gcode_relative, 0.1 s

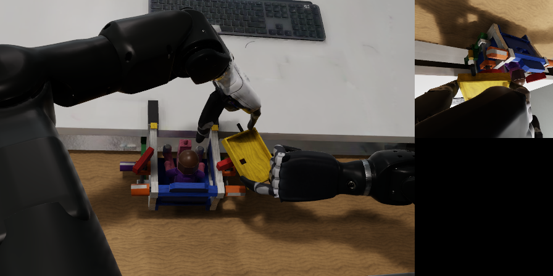R 404 0 67, 52 47 -71, -53 83 16, 67, tips -22 75 170, -24 155 176, -27 102 120, -46 104 116, -64 103 111. L 445 71 120, -17 14 -98, 47 -86 -20, 88, tips -7 68 167, -8 168 174, 7 99 121, 26 105 118, 44 109 116. Camera 8 192 713, 57 -13 -81, -2 -99 14

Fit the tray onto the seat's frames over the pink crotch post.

T1 G91 G1 X-1.4 Y7.6 Z-0.3 A-0.1 B-0.4 C1.1 S22.1
T2 G91 G1 X0.0 Y0.0 Z0.0 A0.0 B0.0 C0.0 S93.0
